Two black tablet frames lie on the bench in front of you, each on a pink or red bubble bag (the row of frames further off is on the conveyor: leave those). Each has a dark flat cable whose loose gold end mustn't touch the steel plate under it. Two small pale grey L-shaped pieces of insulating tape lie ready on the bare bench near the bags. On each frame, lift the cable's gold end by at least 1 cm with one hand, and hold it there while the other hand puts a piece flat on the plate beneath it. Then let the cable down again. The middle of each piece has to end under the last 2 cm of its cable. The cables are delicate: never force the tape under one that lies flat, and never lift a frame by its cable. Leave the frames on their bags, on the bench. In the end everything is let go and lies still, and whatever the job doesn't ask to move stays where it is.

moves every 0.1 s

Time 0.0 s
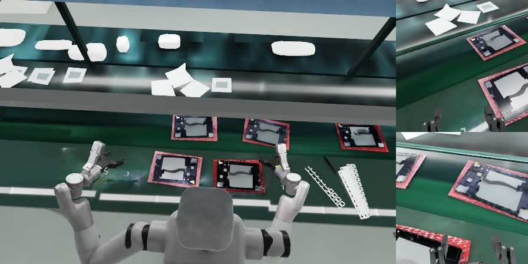C561 R604802384481559579597502522070e593793263 L411770367533557576591502459070e407775254

R495501498499496499493
R489502496498493498493
R482504494496488496490
R476505492495484494493
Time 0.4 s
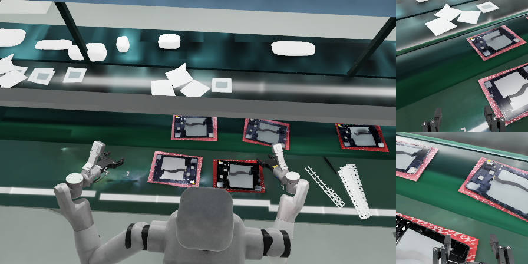C561 R598802382473562573594500535061e598791263 L411770367533557576591502459070e407775254

R476505491495483493490
R477506491495483493492
R477506492495483493489
R477506492495483494493
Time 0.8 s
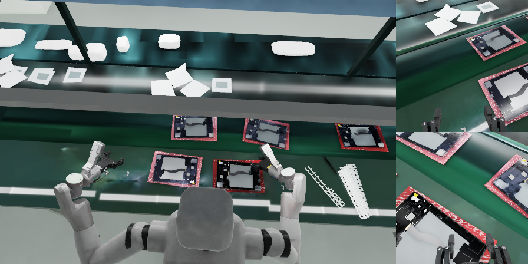C561 R587805378462570561582495557049e609786264 L411770367533557576591502459070e407775254

R477506492496483494490
R478506493496483493493e531479511
R477506493495483493489e533476514
R480506493495483492492
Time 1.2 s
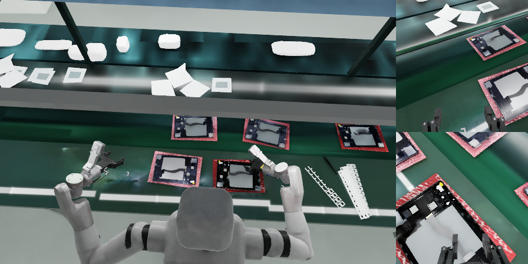C561 R577808373455577545565493576037e619779269 L411770367533557576591502459070e407775254

R479506493496483493492
R479506494496483494495
R478507495496483494500e520476526
R478507496496483494500e519475529
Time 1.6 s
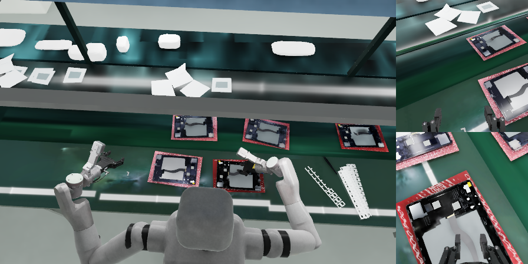C561 R566811369452583528544495590031e625772278 L411770367533557576591502459070e407775254

R483509496496483492500
R483508497496485494500
R488504500498491496500
R489504501499492497500e506485518
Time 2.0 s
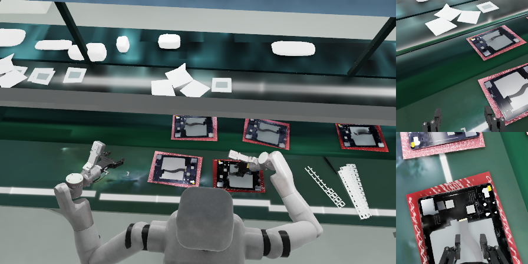C561 R560815367454587515526497597031e626768288 L411770367533557576591502459070e407775254

R490506499498491497500e507483518
R496506501499492496500
R495504502499494498500
R494504500499496499500
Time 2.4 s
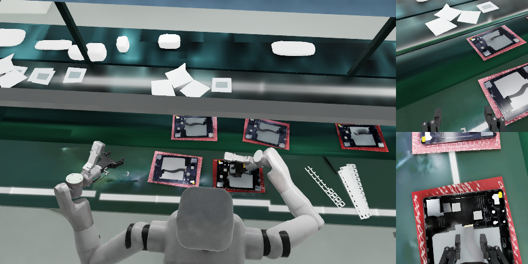C561 R557818366456589509516499599031e627764293 L411770367533557576591502459070e407775254

R495504500499496499500e504486511
R496504500499496498500e506483513
R503504503500496497500
R500503503500496498500
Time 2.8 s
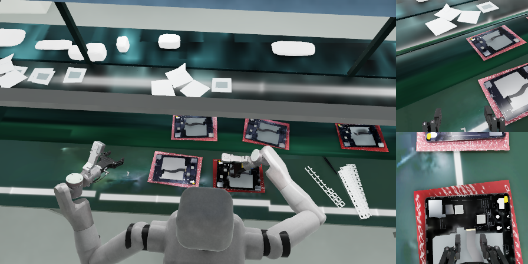C561 R556820366457590505510500599031e628760297 L411770367533557576591502459070e407775254

R499504501499497499500
R498501501e502491506
Re504491504
R503499502
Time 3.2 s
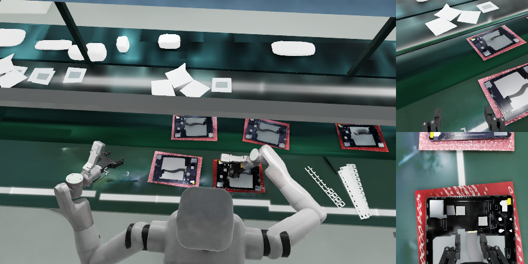C561 R555820366457590503508500600031e628758299 L411770367533557576591502459070e407775254

R501499502
hold
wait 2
L499504501e501501499
L498515503499497500500e503502496
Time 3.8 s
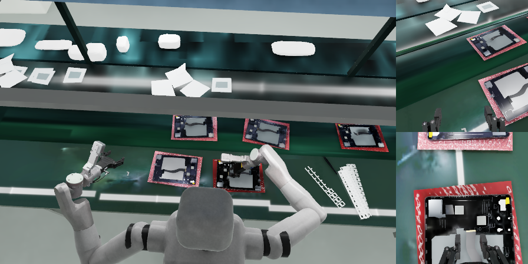C561 R555820366458591503508500600031e628758299 L410771367532557576592503460070e407775254

L496531505497494500500e507505492
L497545505495494500500e510507489
L497555504495493500500e512508487
L498562501494491499500e515508484
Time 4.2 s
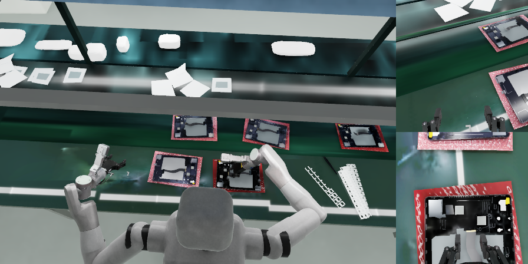C561 R555820366458591503508500600031e628758299 L407789370522561576595502470070e411778250

L501565496493490499500e516508483
L503564493493490500500e516507483
L505559490494491500500e515505484
L507550488495493499500e513504486
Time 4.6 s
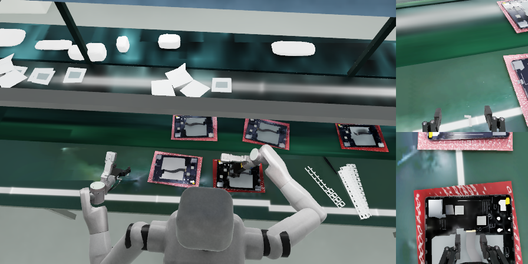C561 R555820366458591503508500600031e628758299 L407812368511567574599501484070e417780244

L507539489495494499500e511503489
L504525492497496500500e507502494
L503511496e503501497
L501504498
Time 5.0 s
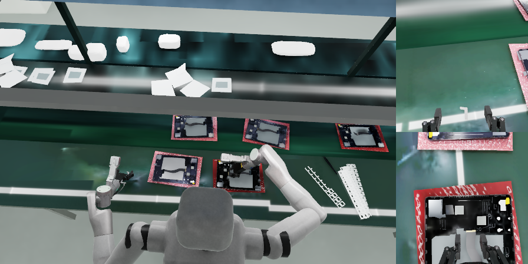C561 R555820366458591503508500600031e628758299 L409820365508569572599501488070e420781242

hold
hold
hold
R499503501 L501506502499501499460
R498507501 L502511504499502499460
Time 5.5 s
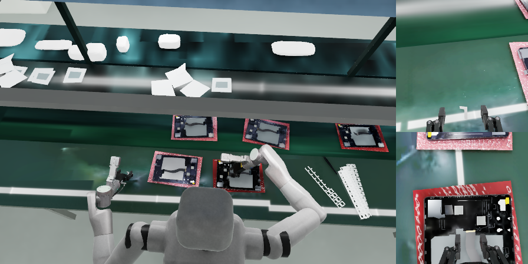C561 R555821367458591503508500600031e628758299 L409822365509569571599500488049e420781242

R498507501 L502509506500502500468
R498508500e501494504 L502510506501502500487
R497508501e502493505 L502511507500503501500
R501506502 L502510505
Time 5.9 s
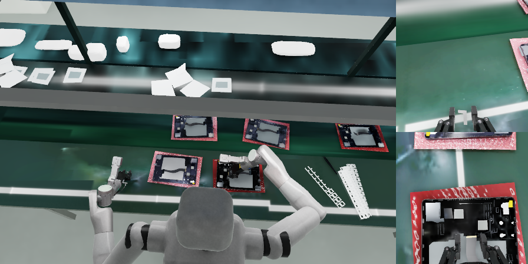C561 R554824367458591503508500600031e628757301 L410827367511570571599500485027e419781244

R501505502 L501506504
R499507500 L500507503
R498507499 L499506502
R499507499 L500505501
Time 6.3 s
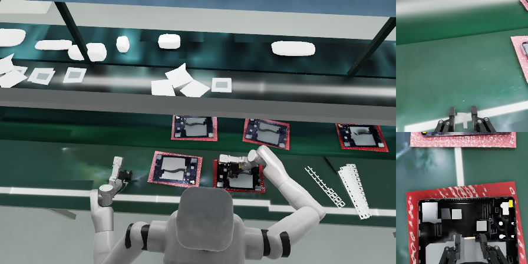C561 R554826367458590503508500600031e627757301 L410829368512569571599500484027e419782245

R500506499e502495502 L500504501
R500505499e502494503 L499505500
R502502500500500499490 L499505499500500500490
R501502500500500499490 L499505499499500500490
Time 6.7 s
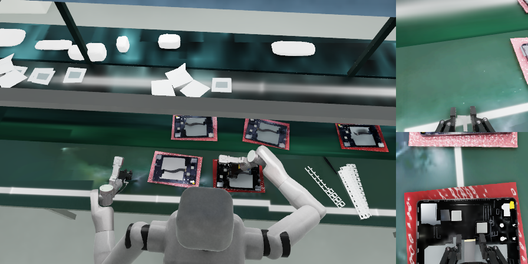C561 R553827367458590504508500600025e627756302 L411829369512568572599500484021e419782245

R501503499500500499486 L499505498499500500488
R501502499500500500491 L498505498499499500493
R500502499500500500494 L498505498
L498504498
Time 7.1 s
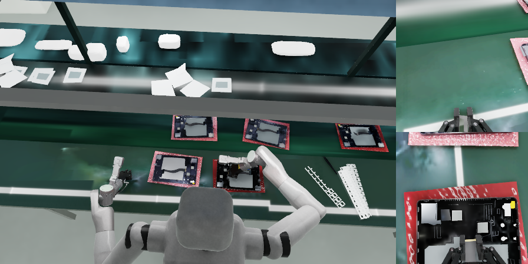C561 R554828367458591504508500600017e628756301 L411830369512568572599500484012e419782245

R504500499500500502500 L498502498
R506499499500500504500 L498499498
R508498499501501508507 L498494498
R509498499501501511500e510495486 L499490499
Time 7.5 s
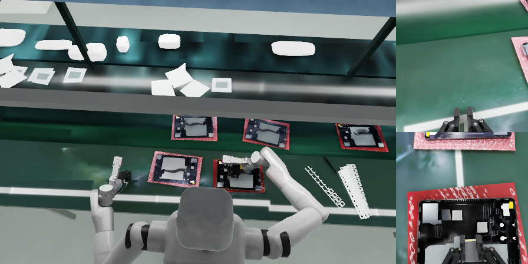C561 R554826367449586504508500600017e629756298 L410829369511569571599500485012e419782245

R510497499501501514500e510495485 L500487501
R510495499501501515500 L500487501
R509495500502501516500 L500486501
R508495500502501517500 L500486500
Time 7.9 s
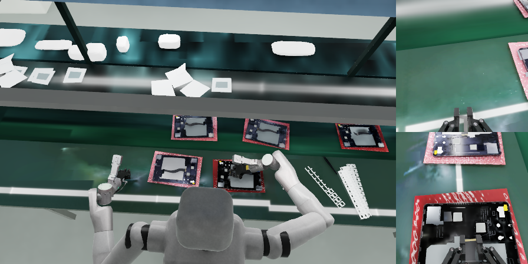C561 R556823367430571506507499600017e632756293 L410824369511569571599500485012e418781245

R509495499501501517500 L500486500
R509495499501501517500 L499487501
R509496499501501516500 L499486501
R508496499501501516500 L500486501
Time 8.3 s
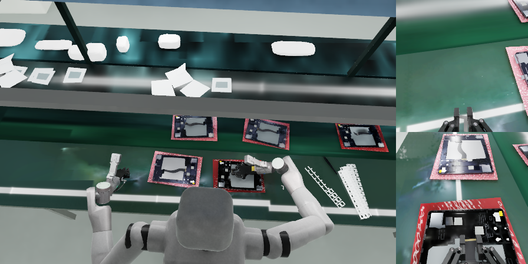C561 R558820367414551507508499600017e632758290 L410819369511569571599500485012e417781245

R506494499501501515500 L500486501
R504494499501501514500 L500486501
R502496500501500508500 L500489501e492494501
R500498500500500503500 L500492501e492494500
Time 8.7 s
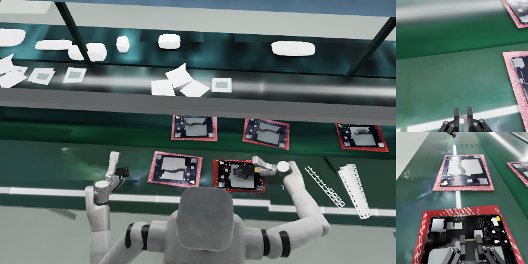C561 R560818367408537508509500600017e630761290 L410815369512569571599499485012e416779245

R499497500 L499495500
R499497500500500502500e502494503 L500494500
R499496500e503494504 L500494500
R501497500501500501500 L500495501
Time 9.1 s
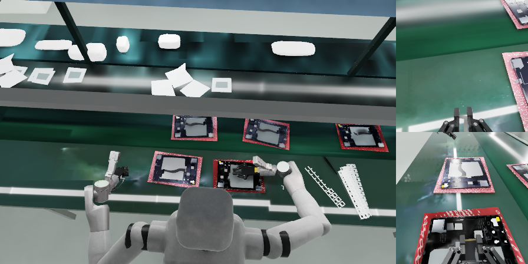C561 R559817367407535508509500600017e631760290 L410814369511569571599500485012e415779245

R501497501 L500497501
L500497501
L500497501
L500498501
L500498501
L500498501
hold
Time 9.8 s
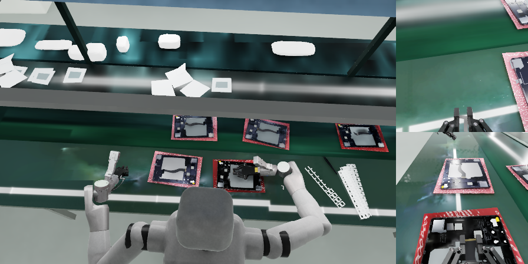C561 R559817367407535508509500600017e631760290 L410813369511569571599500484012e414779245

hold
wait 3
L503501501e499500501
L510503504500502498500e500502504
L521506507500504496500e502505508
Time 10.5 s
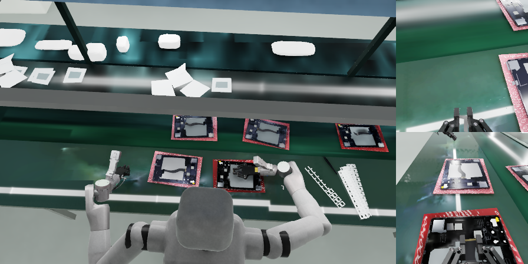C561 R559817367407535508509500600017e631760290 L413813370514569571598498482012e415779247

L530509512500505495500e504509512
L542510516501507493500e506511517
L553510518501509492500e507513520
L563509519501511491500e508514525
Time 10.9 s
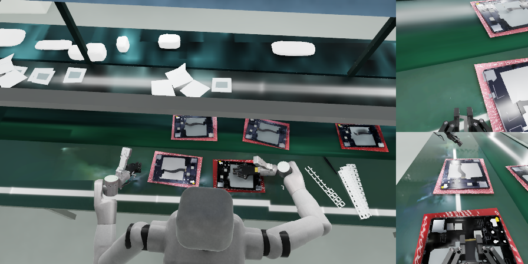C561 R559816367407535508509500600017e631760290 L431817377528566570595489472012e416783254

L572507520501513490500e509514529
L580504520501515490500e511514533
L587500518502516491500e512513536
L592495514503518492500e512511538
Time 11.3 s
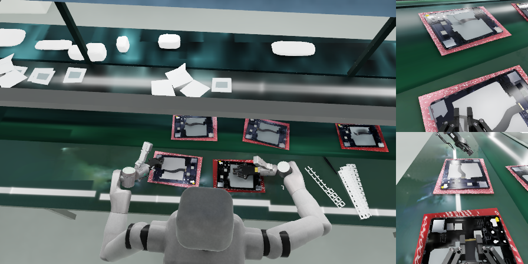C561 R559816367407535508509500600017e631760290 L463818385551559563585478452012e420788267

L595493509502519493500e513508541
L595490503503520495500e513505543
L593488498504521497500e514502544
L589489491503522498500e514499545
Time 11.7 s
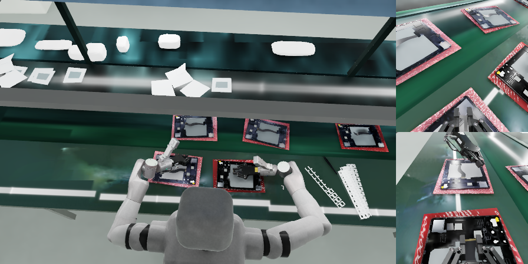C561 R559816367407535508509500600017e631760290 L501814386571553547566475429012e424790284

L584490486504522500500e514495545
L577493482505521502500e514492544
L570496478505521504500e513489542
L560500476505520506500e513487541
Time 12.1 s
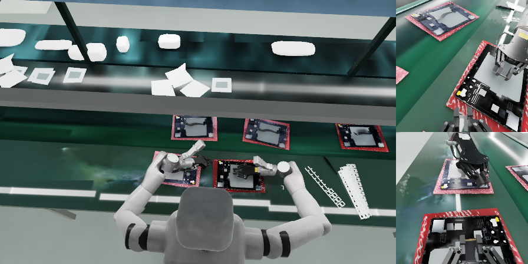C561 R559816367407535508509500600017e631760290 L531812379580554527543482411012e429787300

L550503476505519507500e512485538
L540507477505517508500e511483534
L531510480506515508500e510483530
L523511483506513508500e509483526
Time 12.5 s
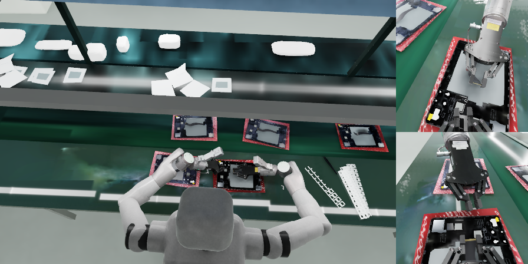C561 R559816367407535508509500600017e631760290 L546815370578561513523492403012e432780314

L516513486505511508500e508484523
L511512489504510507500e507485519
L507510492504508506500e506488515
L504508496503505505500e504491511
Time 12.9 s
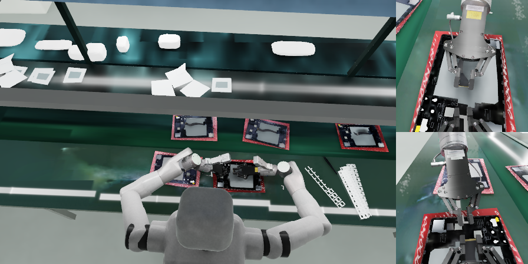C561 R559816367407535508509500600017e631760290 L550820366573568507511498401012e434775321

L502505498502503503500e503494507
L501502499e501498503
hold
hold
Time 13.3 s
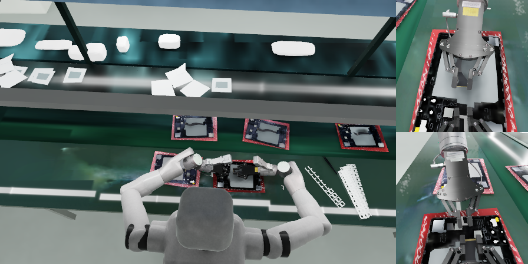C561 R559816367407535508509500600017e631760290 L550821366572569506509500400012e435774322

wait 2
L505503500
L510505501
L511505501
L509504502
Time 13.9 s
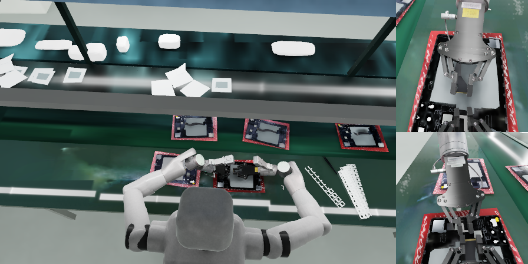C561 R559816367407535508509500600017e631760290 L553822366572569506509499400012e438775323

L508504502500499500500
L508504502
L507504501
L504504500
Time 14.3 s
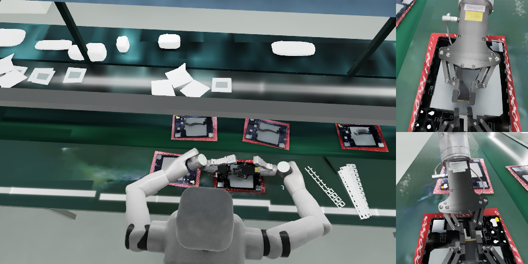C561 R559816367407535508509500600017e631760290 L556823367572569507510499400012e441775323

L504503500
L504504501
L505504500
L504504500
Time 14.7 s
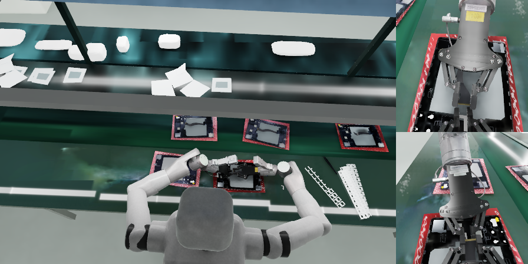C561 R559816367407535508509500600017e631760290 L558824367572569507510499400012e442776323

L504503500
L503503501
L503504500
L503504500
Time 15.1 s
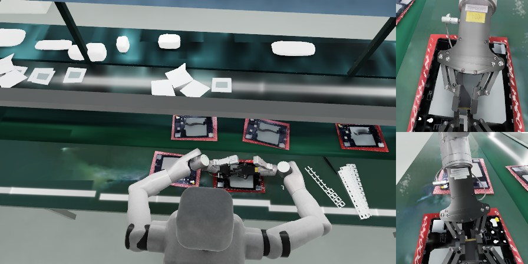C561 R559816367407535508509500600017e631760290 L559825367572569507510499400012e443776324

L504504500
L502503500
L501503500
L501503500
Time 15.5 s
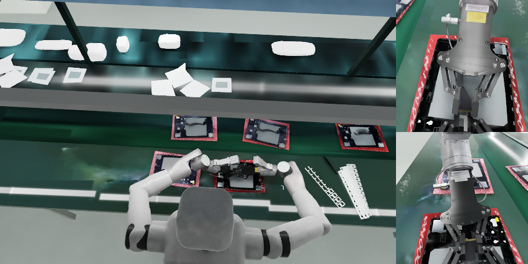C561 R559816367407535508509500600017e631760290 L560826367572569507510499400012e444776324

L501503500
L501503499
L500502499500500501510
L500501499500500501510
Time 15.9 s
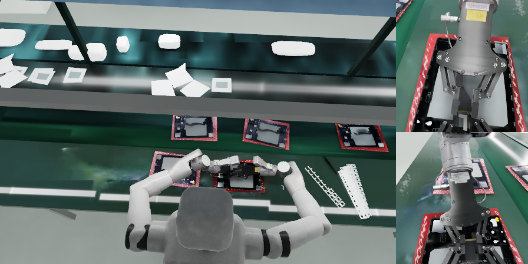C561 R559816367407535508509500600017e631760290 L560826367572569506510499400017e445776324

L500500500501500500506
L499499501
L498498500
L498497500
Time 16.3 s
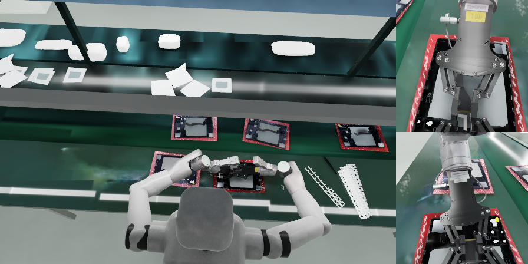C561 R559816367407535508509500600017e631760290 L560826367572569507510500400021e444776324

L499497500
hold
hold
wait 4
L497499500
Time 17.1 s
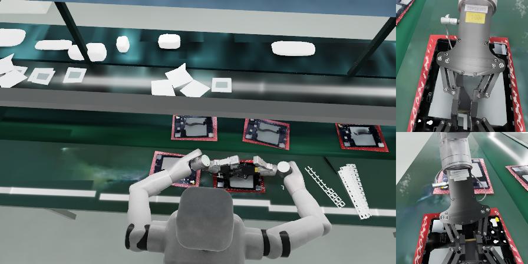C561 R559816367407535508509500600017e631760290 L560825367572569507510500400021e444776324

L494498500
L490497501
L488497501
R498499500500500499500 L486498502
